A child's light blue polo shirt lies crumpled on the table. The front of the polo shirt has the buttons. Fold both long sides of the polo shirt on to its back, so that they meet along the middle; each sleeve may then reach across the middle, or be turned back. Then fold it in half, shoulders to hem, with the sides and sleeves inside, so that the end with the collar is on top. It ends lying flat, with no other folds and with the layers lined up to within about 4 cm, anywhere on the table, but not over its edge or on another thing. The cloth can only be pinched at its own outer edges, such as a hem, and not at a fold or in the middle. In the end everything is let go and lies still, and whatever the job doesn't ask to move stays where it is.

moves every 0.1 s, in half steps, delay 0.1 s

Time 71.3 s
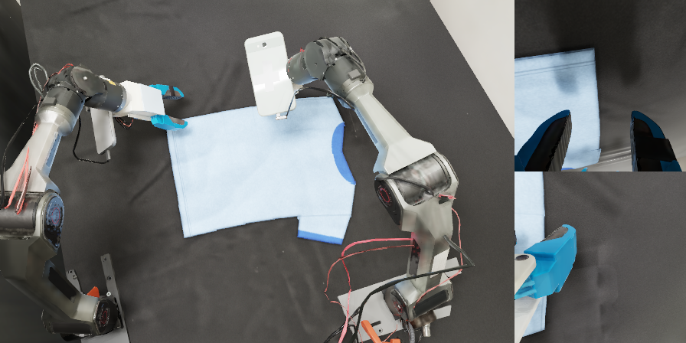C571 R502724372462587531487462591056 L453726364545586525484480597054

hold
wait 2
R501506502497500499500 L501506497
R501510502 L501512497496500497500
R501516502495500498500 L500518496495500498500
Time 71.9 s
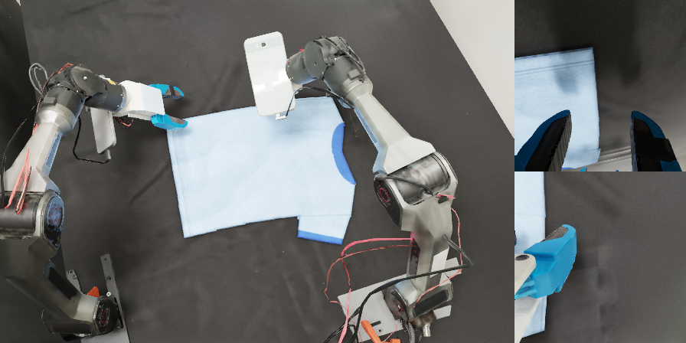C571 R502724372462587531487462592056 L453726364545586525484480597054

R503518501493502499500 L500522496493500499500
R503518501493502499500 L502520495493500499500
R505518502493502499500 L500518496493500499500
R506516503492502498500 L501518493493500499500
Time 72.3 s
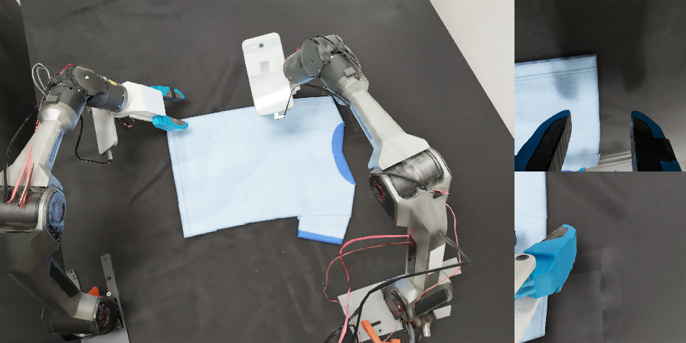C571 R501727372462588528486465593056 L453729364545586522483484597054

R506516503493502499500 L501518493493500499500
R508516502493504499500 L502518495
R508518502496504500500 L501516497
R508518502 L501518497497502499500
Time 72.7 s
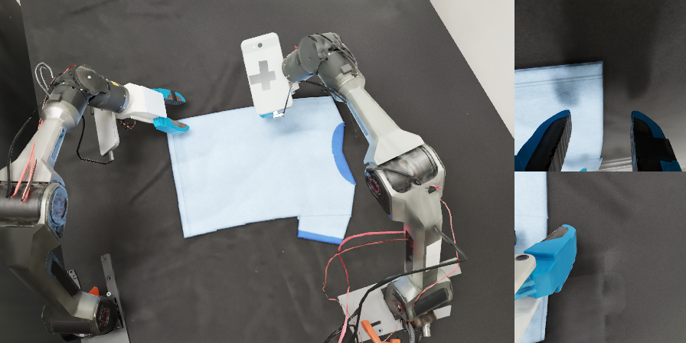C571 R501729372463590524485468594056 L453732363546587520483487598054

R506514503 L501514497
R507516505 L501516497
R508520507 L499516498
R507520508 L499518498
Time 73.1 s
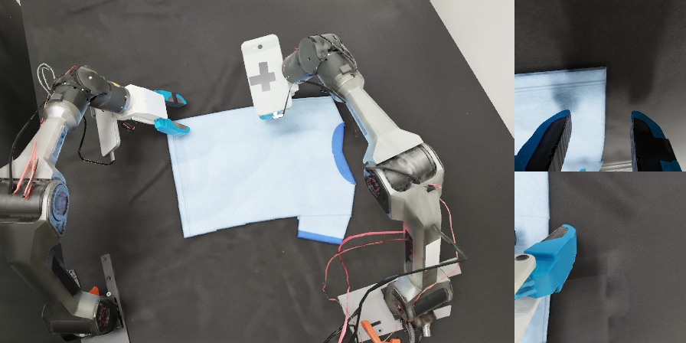C571 R501731371463590523486469594056 L453734363546587518482489598054

R507522508 L498522496
R507522508 L498524496
R507522508 L498524496
R507522508 L498524496
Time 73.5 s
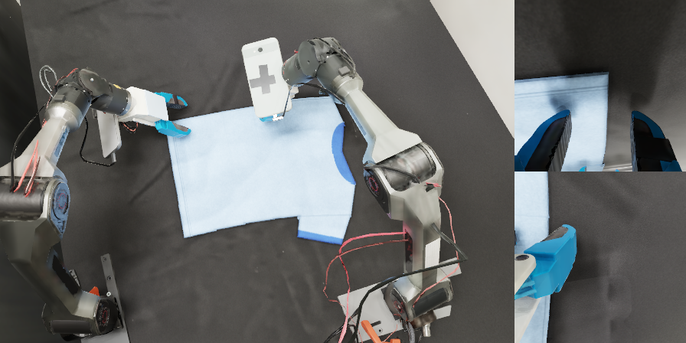C571 R501734371463590523486470594056 L453736363547587518483489598054

R508522507 L498524496
R508520507 L498528496
R500500500500500500500 L500500500500500500500
L500500500
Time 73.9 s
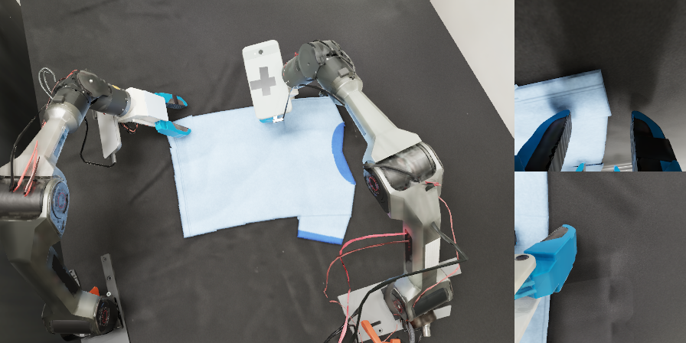C571 R501735372463590523486469594056 L453736363547586519482489598054

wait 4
R502508499
R502514499
R502514499
R503520501
R502526499
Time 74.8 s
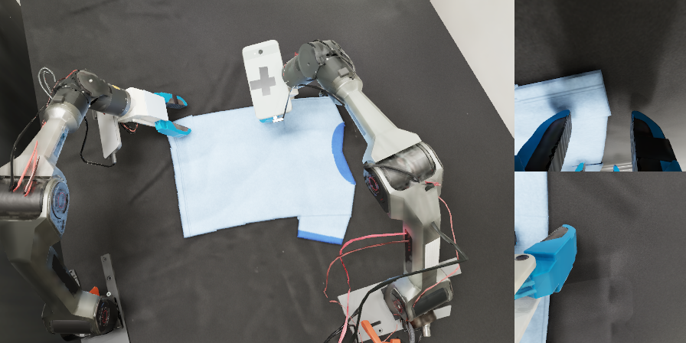C571 R501735372462590524486469594056 L453736363548586519482489598054

R500500500
hold
hold
hold
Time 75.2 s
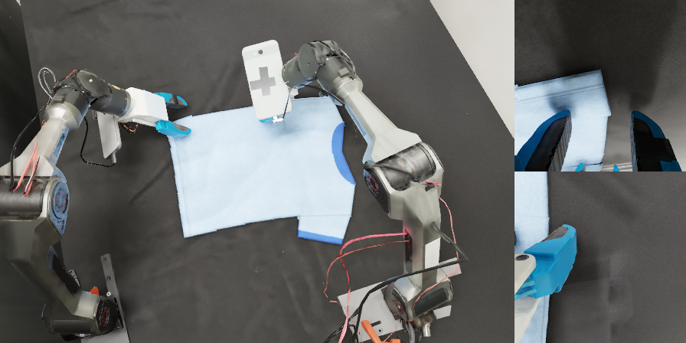C571 R501735372462590524486469594056 L453736363548586519482489598054

hold
R506494503 L496494497
R512486505499504498500 L493486495498502505500
R509492509499502498494 L494492497498502505494
R509500509499502498494 L495496498499502503494
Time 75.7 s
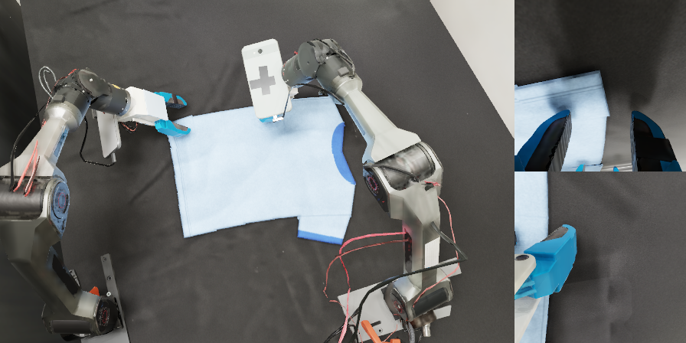C571 R501734372463590523485470594055 L452736364546587519482488598053

R508510510500502500488 L504500498499500498488
R508514510500502500488 L506504499498500496488
R507512512500502500488 L505506502498500496488
R507512517500504500488 L505506502498500496488
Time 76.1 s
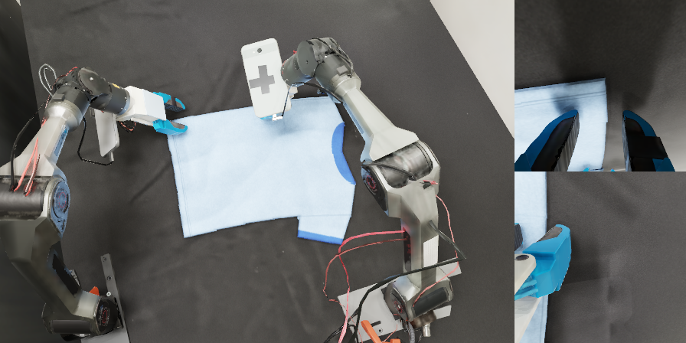C571 R501735372463590522485471594039 L451736363545588518483489598037

R507506517503504501488 L503504505501500497488
R508506514503504501488 L502502508502498499488
R508506514503502501488 L501502511504498498488
R508504514503502501488 L500502509502498499488
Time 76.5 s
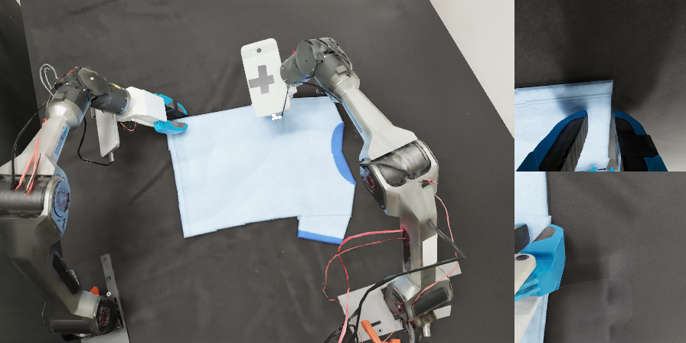C571 R500736373463590522485471594021 L452737363545588517484490598019

R509504511500502500489 L503500505501498497490
R509502509500502500492 L504500503501498497492
R507502508500502500493 L503498501499500498494
R505500504500502500495 L502498499499500498495
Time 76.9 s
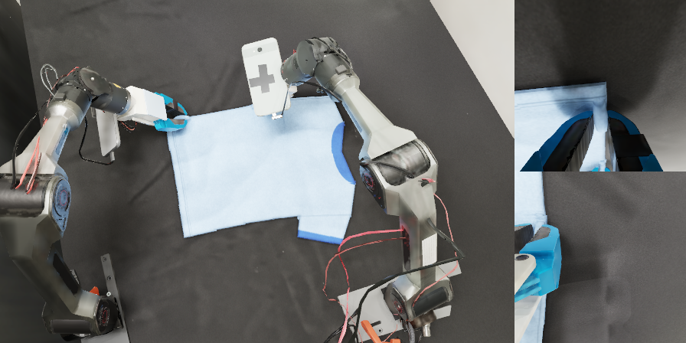C571 R501737374463590523486470594011 L452737364545587518483489598010

R504500503500502500495 L502498499499500498495
R501500502500500500504 L503500496499500498504
L503500496
hold
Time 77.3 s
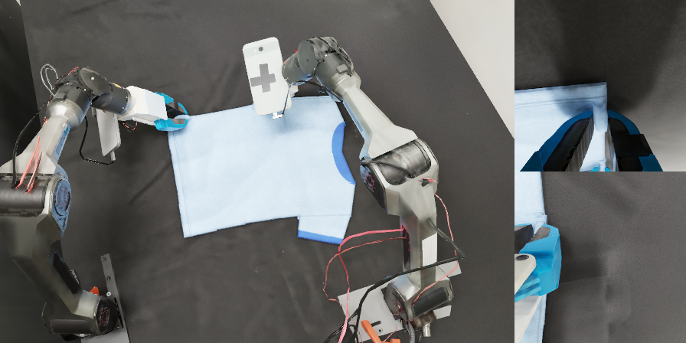C571 R501737374463590523486470594011 L452737364546587518483489598010

hold
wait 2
R502474487 L502470492
R504446477503500501500 L503442485501500502500
R505422468508500502500 L504418475508500502500
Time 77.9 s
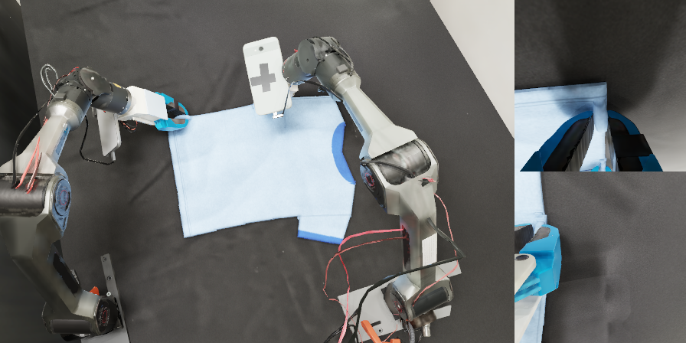C571 R502736374463590523486470594011 L452736364546587518483489598010

R506404460514500501500 L502402471515500503500
R502406451514500501500 L506404460516500505500
R501414447514500501500 L509416450514500504500
R501424440510500501500 L510428440508500502500
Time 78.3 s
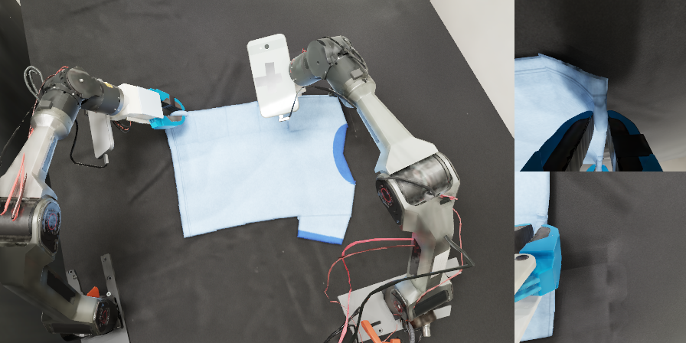C571 R504723368463589528487465593011 L453722359545586524483482597010

R502432433506500503500 L511434432
R503450423 L512454423
R505468415 L514470414502502504500
R506490419512498500500 L515492419517500506500
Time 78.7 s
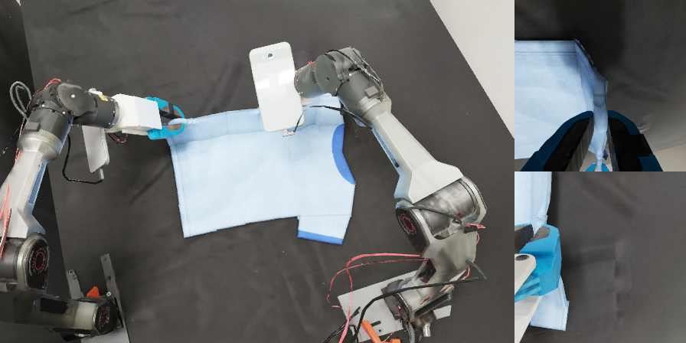C571 R505714357462588530488463592011 L455713348545585526483480597010

R504504429520498503500 L512506427533500509500
R502520437525500504500 L509522442540498510500
R500530443529500507500 L506530453541500507500
R499526457526500506514 L503524469533500507514
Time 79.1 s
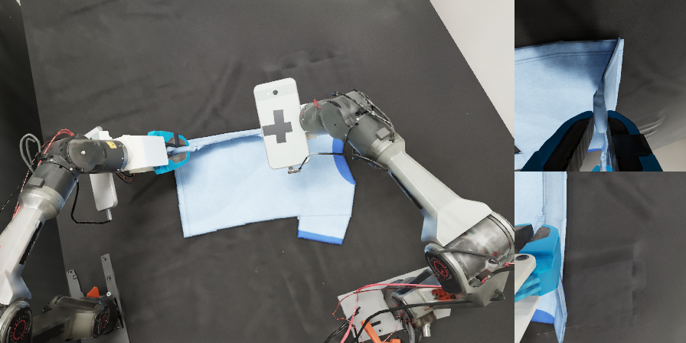C571 R507717344462585537487456589011 L458717334542584535484468594010

R498518471522500506506 L504514482527500503507
R493502488515500506529 L504498498519498501530
R492492498509500504525 L504488507513498499525
R491486500506498503515 L503482510508500498514
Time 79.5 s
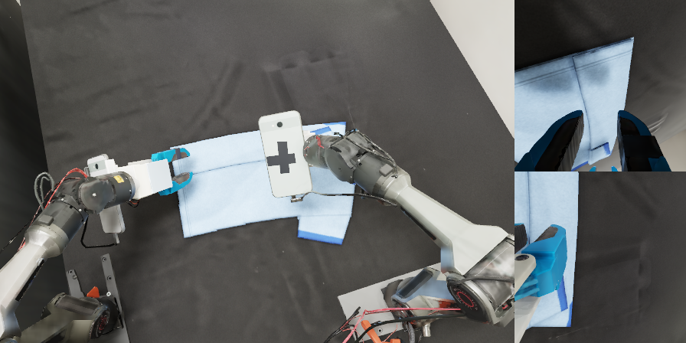C571 R508722339461581544488448585036 L458722329540581544486458590037

R493486499506498503500 L502482508506500499500
R492486498506498503500 L501484506
R492488498 L501484506
R495490498 L499488507
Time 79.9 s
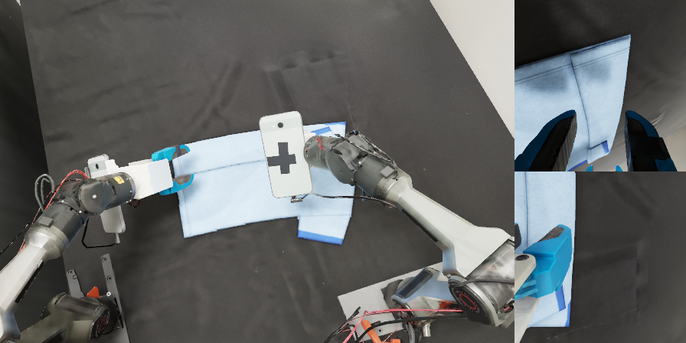C571 R508721339461580546488447584045 L458721329540580545486457589044

R498472485507500501512 L501468493510500501512
R503452473513500502512 L505448479515500503512
R521470454502502499506 L505460456505498502506
R537500443490504494500 L503490439491498500500
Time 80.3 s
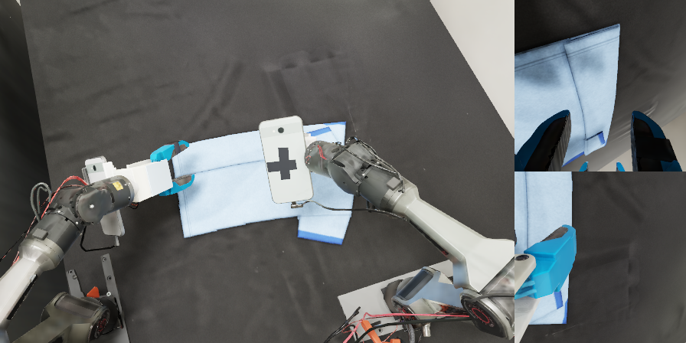C571 R507715337459577550489442581056 L459715328540577550486451586055

R545538432472504490500 L503526427474498498500
R546558427463502491500 L505548422464498497500
R537556434464502493500 L506548433467500498500
R527544425461500496500 L510546426463500495500
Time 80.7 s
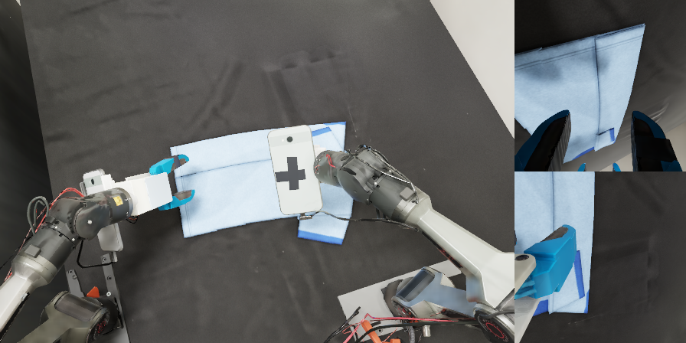C571 R512719328462583541489452587056 L460716319540581543485460590056

R520536416457498501500 L513546420459498493500
R514526430464498501500 L511540432465498494500
R503518430463496504500 L510536431465498494500
R496514431465494508500 L509532433465498494500
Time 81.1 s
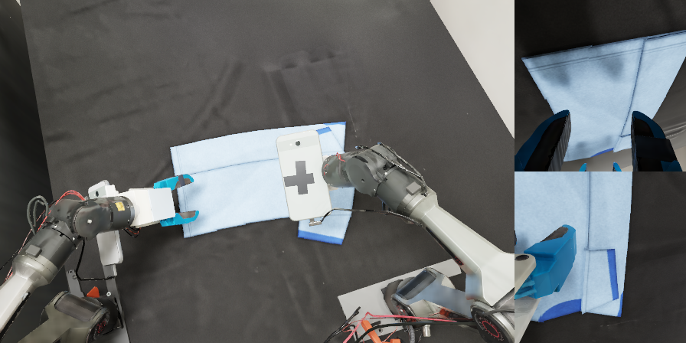C571 R516723318462589526489468594056 L462721308543585529484475596056

R493512433466494509500 L509530433465500494500
R493508449476496506500 L506524449473500497500
R492510456478496505500 L507520455477500496500
R493512458479496507500 L506516460480500497500
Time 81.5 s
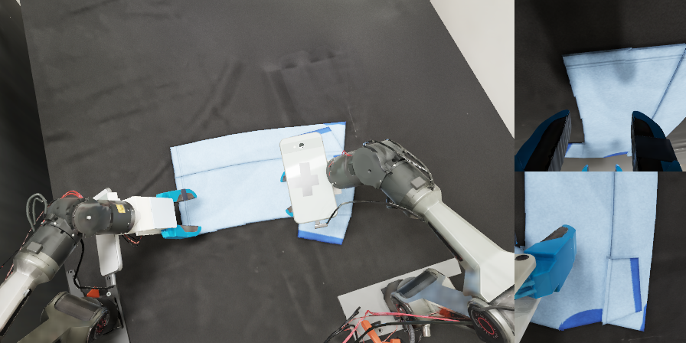C571 R515723310457589514488480597056 L464723300546587518484489598056

R491512459479496507500 L505518459478498498500
R492512461481496506500 L504518461480498497500
R493512463482496505500 L503516464481498499500
R495512466484496504500 L504514466483500498500
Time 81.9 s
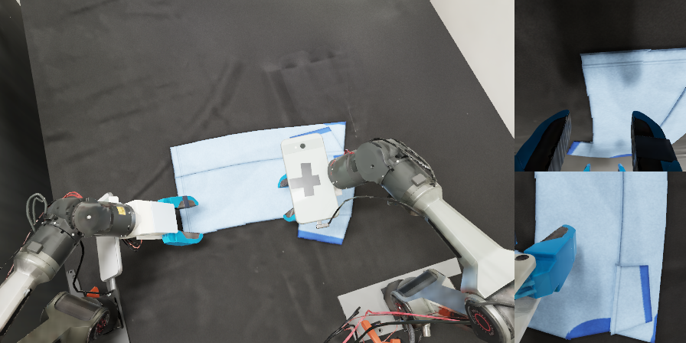C571 R513724307454588508488485598056 L464724296547587512483495598056

R494512464482496505500 L503514469483500498500
R494512464482496505500 L505514468483500498500
R495510471486498503500 L502514471486500499500
R498510476488498502500 L501514477488500500500
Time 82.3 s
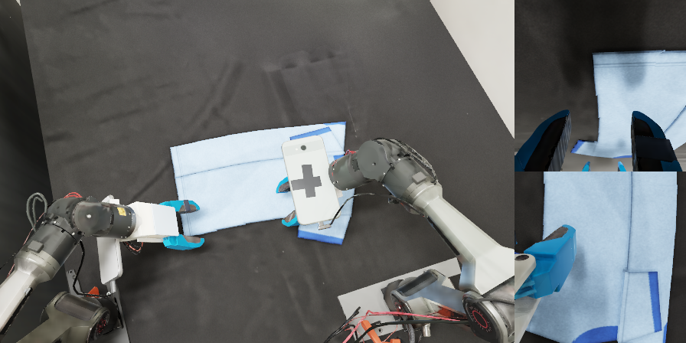C571 R512725304451587503487489599056 L465724294548587509483499599056

R498508480489498501500 L499512482489500501500
R499508482491498500500 L500510484491500500500
R501508481490498499500 L498510485491500500500
R501506481490500499500 L499510487491500500500
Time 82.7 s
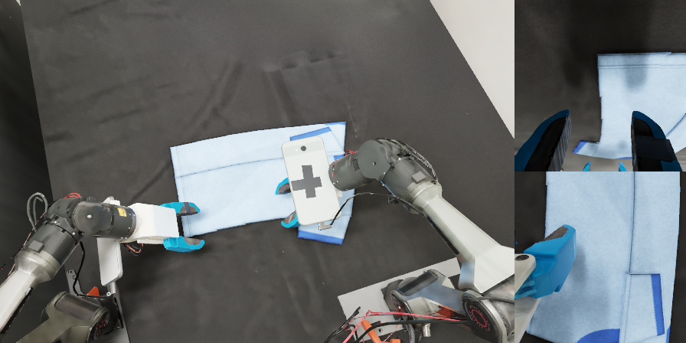C571 R512725303451587502487490599056 L465725293548587508483501599056

R500506484493500499500 L500508488493500499500
R500502491 L501504493
L500502496
hold
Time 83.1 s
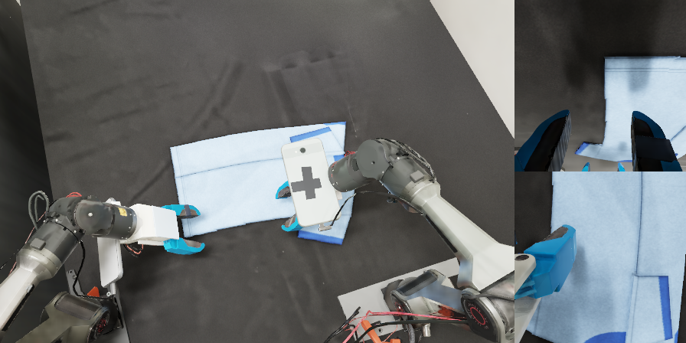C571 R512726301451587499486493599056 L465725291548588505483504598056

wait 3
R500506500 L499506503
R500512500 L499512503
R499516503 L498516505
R498516505 L500516509
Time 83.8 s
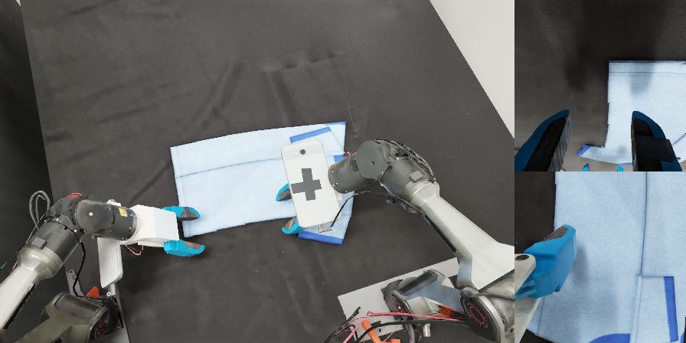C571 R512727300451587498486495599056 L465727290548588503483506598056

R496516509 L500516512
R496516514504502503500 L499516514
R496518514 L499516514504500500500
R498518513 L500516516
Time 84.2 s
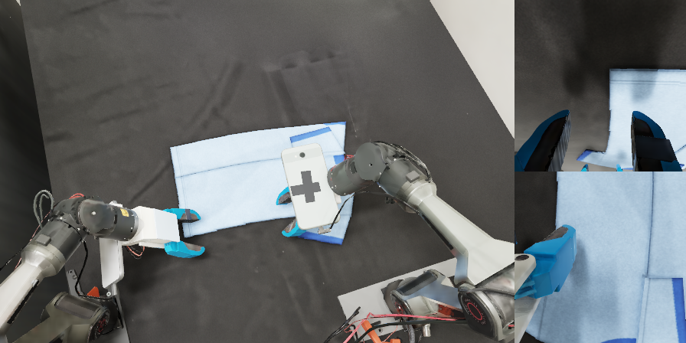C571 R512730299451587496486497599056 L465730290548588502483507598056

R498512513 L501510513
R498512513 L501510513
R498512513504502500500 L500512512
R498516513 L500516512
